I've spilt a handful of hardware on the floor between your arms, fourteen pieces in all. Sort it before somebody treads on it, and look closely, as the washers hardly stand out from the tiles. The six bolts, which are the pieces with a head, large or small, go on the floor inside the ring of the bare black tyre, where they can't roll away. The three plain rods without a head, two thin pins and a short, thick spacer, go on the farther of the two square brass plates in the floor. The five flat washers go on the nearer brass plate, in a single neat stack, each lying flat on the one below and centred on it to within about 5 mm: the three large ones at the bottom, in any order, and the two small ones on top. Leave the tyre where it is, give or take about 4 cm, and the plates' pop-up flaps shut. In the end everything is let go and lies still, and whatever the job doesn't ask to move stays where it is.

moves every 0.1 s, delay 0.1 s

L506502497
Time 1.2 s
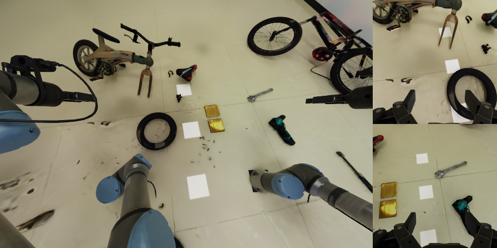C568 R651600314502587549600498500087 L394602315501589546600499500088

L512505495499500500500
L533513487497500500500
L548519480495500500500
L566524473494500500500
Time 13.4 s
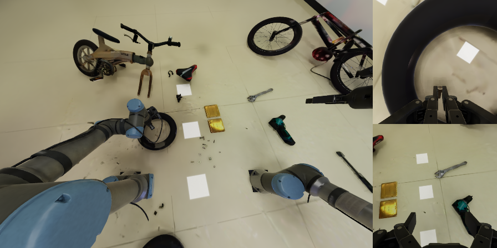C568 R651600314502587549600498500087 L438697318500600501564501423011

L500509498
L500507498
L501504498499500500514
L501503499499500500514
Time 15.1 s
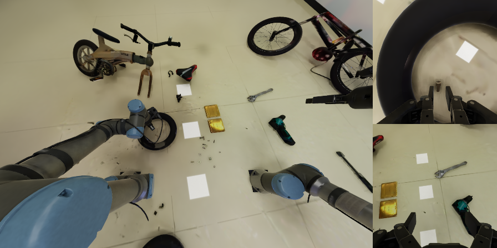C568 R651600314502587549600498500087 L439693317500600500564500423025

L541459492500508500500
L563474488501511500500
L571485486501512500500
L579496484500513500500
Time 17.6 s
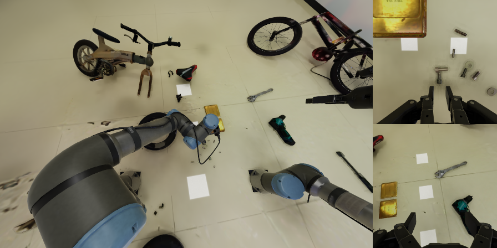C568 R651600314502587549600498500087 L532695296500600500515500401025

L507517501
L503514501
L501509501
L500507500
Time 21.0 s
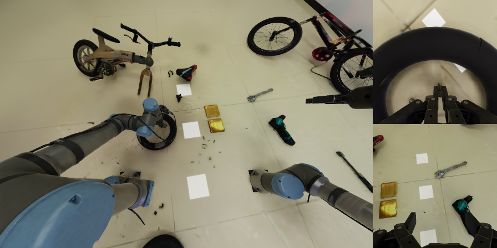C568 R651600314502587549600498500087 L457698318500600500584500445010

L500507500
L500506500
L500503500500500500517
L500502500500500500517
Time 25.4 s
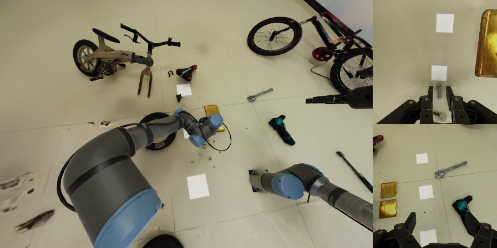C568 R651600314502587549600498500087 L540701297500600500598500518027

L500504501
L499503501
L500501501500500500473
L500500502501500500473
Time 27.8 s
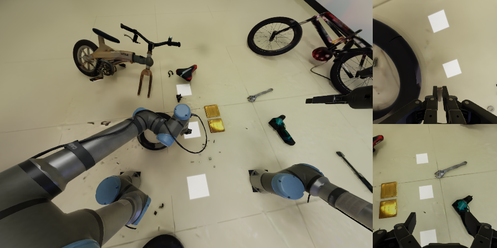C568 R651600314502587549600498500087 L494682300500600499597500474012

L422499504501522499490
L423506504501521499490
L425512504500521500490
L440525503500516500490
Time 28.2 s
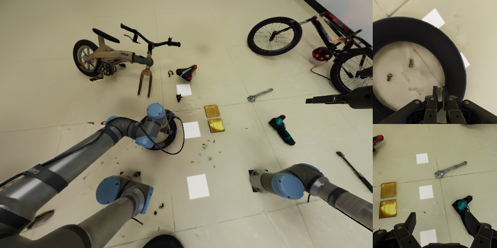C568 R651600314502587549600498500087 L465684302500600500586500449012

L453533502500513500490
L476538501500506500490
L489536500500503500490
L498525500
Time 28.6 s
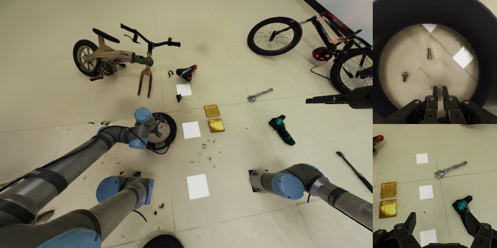C568 R651600314502587549600498500087 L450695303500600500578500437012

L499515500
L500507501
L500505500
L500502500500500500514
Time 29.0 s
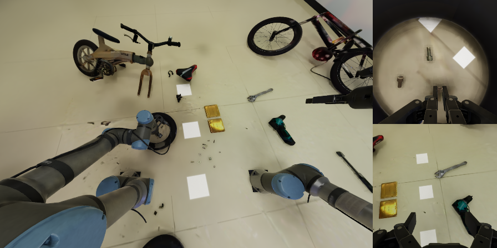C568 R651600314502587549600498500087 L450701303500600500578500437012

L500501501500500500513
L500500501500500500513
L500500501500500500505
hold
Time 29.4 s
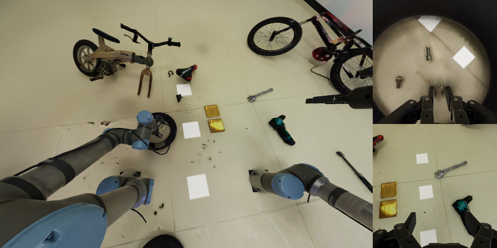C568 R651600314502587549600498500087 L450702303500600500578500437025

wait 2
L500494500
L500490500
L503473498500501500500
L506461496500502500500
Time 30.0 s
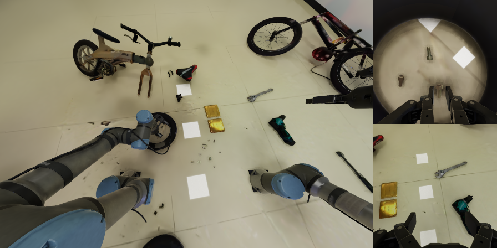C568 R651600314502587549600498500087 L450699303500600500578500437025

L521454485501508500500
L534460474500513500500
L551474461500520500500
L558486456500522500500
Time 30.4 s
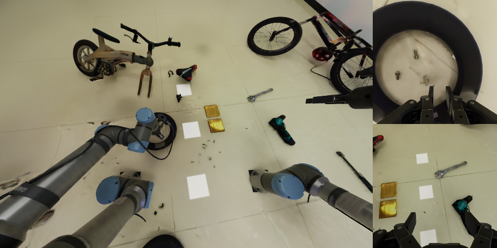C568 R651600314502587549600498500087 L461683294500600500568500426025

L564496451500525500500
L563499450500524500500
L564500450500525500500
L564501450500524500500
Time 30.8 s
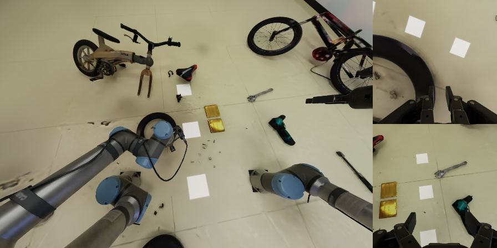C568 R651600314502587549600498500087 L481682278500600500545500411025

L564500451500524500500
L563501451500524500500
L553505458500521500500
L544511465500517500500
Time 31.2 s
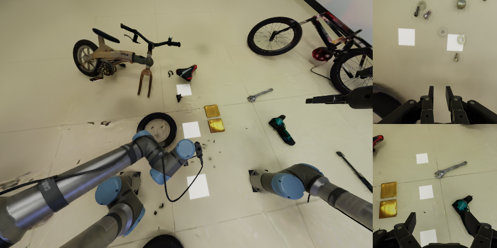C568 R651600314502587549600498500087 L504682259500600500515500401025

L525521480500510500500
L514528489500505500500
L503525497
L501517498
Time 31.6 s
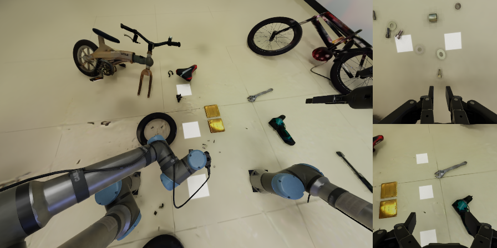C568 R651600314502587549600498500087 L513689252500600500503500400025

L499508499
L499504499
L499502499
hold
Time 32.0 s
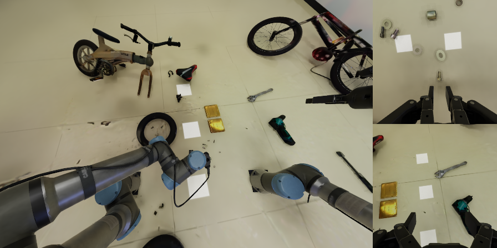C568 R651600314502587549600498500087 L513692252500600500503500400025

hold
L503506499
L506510499
L508516499
L509518500
L506518500
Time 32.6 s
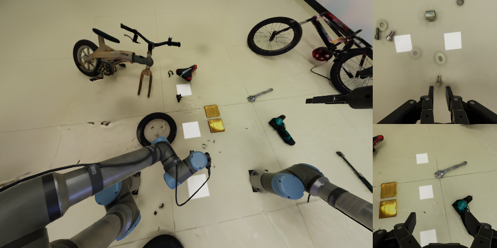C568 R651600314502587549600498500087 L515696252500600500503500400025

L502515500
L500510500
L500507500
L500504500
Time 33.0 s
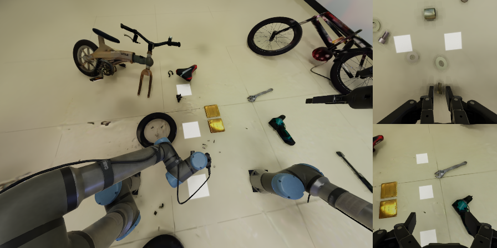C568 R651600314502587549600498500087 L516701252500600500503500400025

L499503499
L500502499500500500476
L500501500500500500476
L500501500500500500476
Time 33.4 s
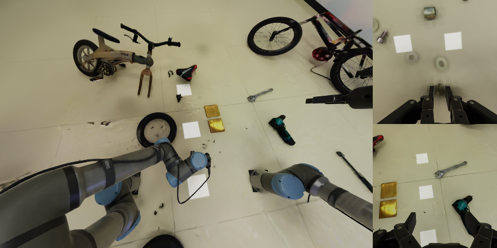C568 R651600314502587549600498500087 L516702252500600500503500400017

L500500500500500500492
L500500500500500500492
L500500500500500500492
hold
L500496500
L500491500
L498475502
L497462505
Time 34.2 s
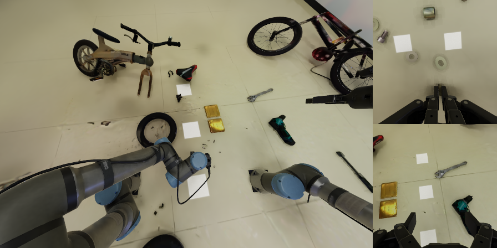C568 R651600314502587549600498500087 L516700252500600500503500400009

L485455517
L474456527500501500492
L459469542500502500492
L452480549
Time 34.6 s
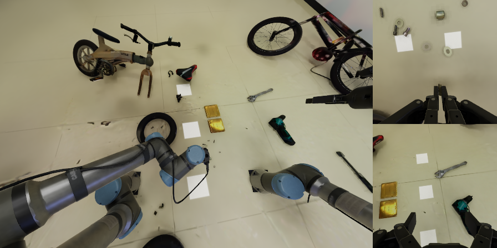C568 R651600314502587549600498500087 L509685259500600500502500400009

L445493554501502500492
L444497553
L444500553500503500492
L444500554
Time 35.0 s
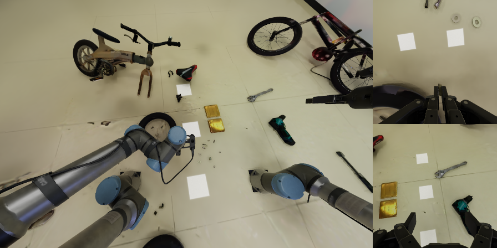C568 R651600314502587549600498500087 L490682278500600500500500400009

L444499554500502500492
L445500553500502500492
L445500553
L445500554500502500492
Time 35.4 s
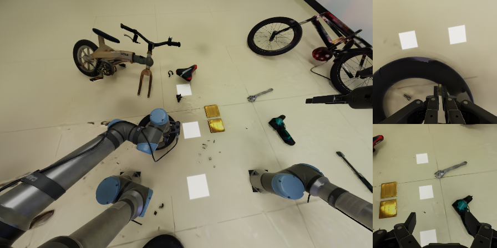C568 R651600314502587549600498500087 L470682299500600500497500400009

L446507553
L448513552501502500492
L459526541
L469534531500502500492
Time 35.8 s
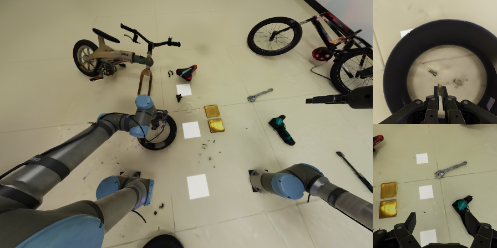C568 R651600314502587549600498500087 L451686318500600500495500400009

L484538515
L492535507
L499524500
L499515500
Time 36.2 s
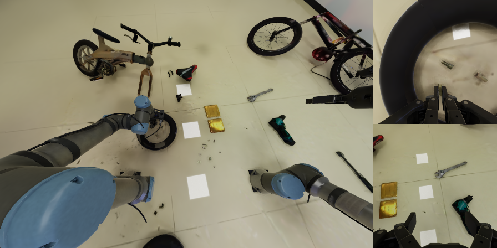C568 R651600314502587549600498500087 L445698324500600500494500400009

L500507499
L500505500
L501502500500500500514
L501501500500500500508
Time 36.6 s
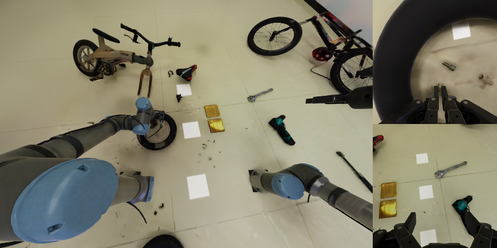C568 R651600314502587549600498500087 L445701324500600500494500400009

L501500500500500500508
hold
hold
hold
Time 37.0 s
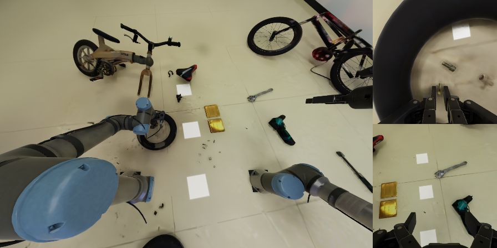C568 R651600314502587549600498500087 L446701324500600500494500400017

hold
L500496500
L500492500
L502476500
L504464499
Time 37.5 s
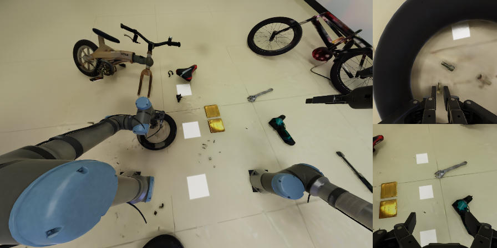C568 R651600314502587549600498500087 L446700324500600499494499400017

L518456494
L531458488
L550469480501502500500
L560480475
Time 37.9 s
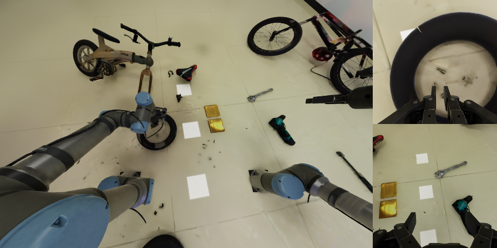C568 R651600314502587549600498500087 L454685321500600500493500400017

L567493472500502500500
L569496472500502500500
L569500472
L569500471500502500500
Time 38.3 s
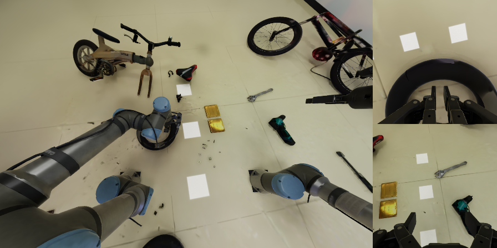C568 R651600314502587549600498500087 L478682310500600500491500400017

L569500471500502500500
L569499471
L569499471500502500500
L569500472
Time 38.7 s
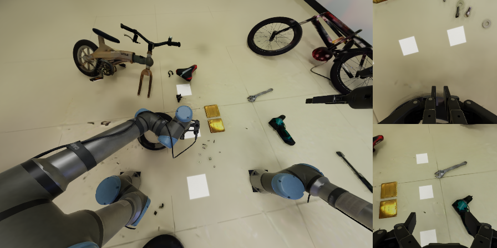C568 R651600314502587549600498500087 L503682298500600500488500401017

L568501472500502500500
L566501473500502500500
L554507477
L542513482500502500500
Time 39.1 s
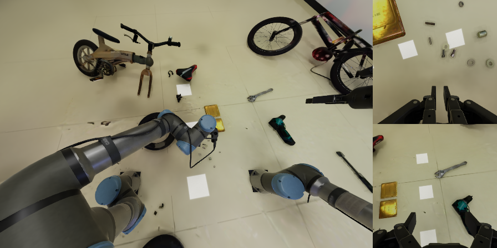C568 R651600314502587549600498500087 L530683286500600500485500401017

L523522490
L512525496
L502521500
L500515499
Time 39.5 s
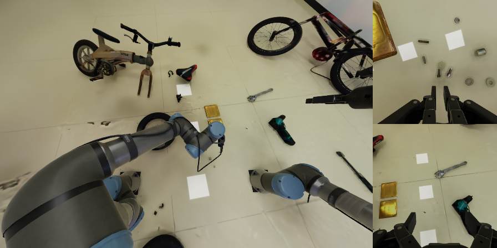C568 R651600314502587549600498500087 L536690284500600500484500401017

L500506499
L500503499
hold
hold
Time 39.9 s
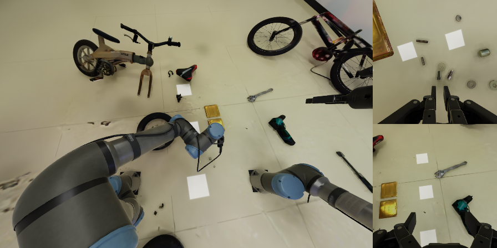C568 R651600314502587549600498500087 L536692284500600500484500401017

hold
L502505500500496500500
L505510499500493500500
L507516499500491500500
L508518500500492500500
L505517501500495500500
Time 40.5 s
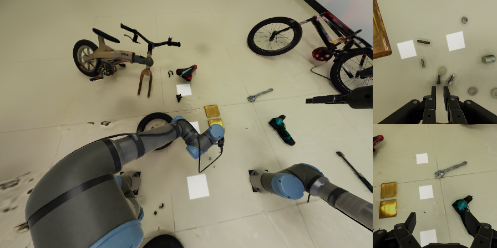C568 R651600314502587549600498500087 L538696283500600500493500400017

L503514500
L501509500
L500507499
L500504500
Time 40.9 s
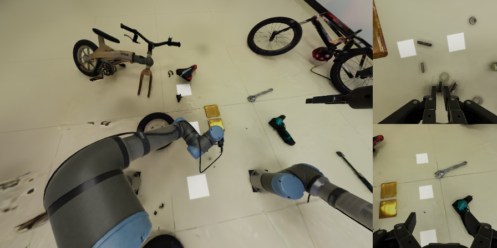C568 R651600314502587549600498500087 L539701283500600500496500400017

L499503500
L500502500500500500483
L500501500500500500483
L500500500500500500484
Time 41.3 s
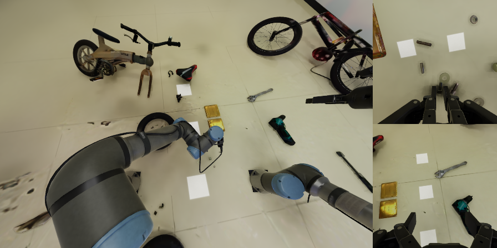C568 R651600314502587549600498500087 L539702283500600500496500400012

L500500500500500500493
L500500500500500500493
L500500500500500500493
L500495500
L500491500
L498474501500498500493
L495462502
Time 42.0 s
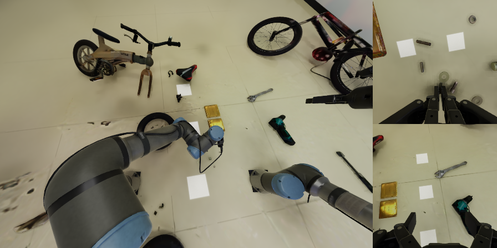C568 R651600314502587549600498500087 L538700283499600499496499400008

L478454506501491499493
L462456509501485499493
L441468512500477500493
L431481513500474500493
